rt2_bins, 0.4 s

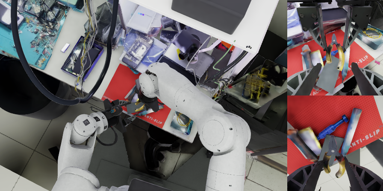R 376 127 83, -17 14 -98, -64 -77 0, 38. L 336 161 99, 61 -50 -62, -64 -77 0, 56. Camera 129 41 1261, 23 8 -97, 31 -95 0

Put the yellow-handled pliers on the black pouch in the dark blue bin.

0 128 128 128 128 128 128 255 137 120 118 128 128 128 79
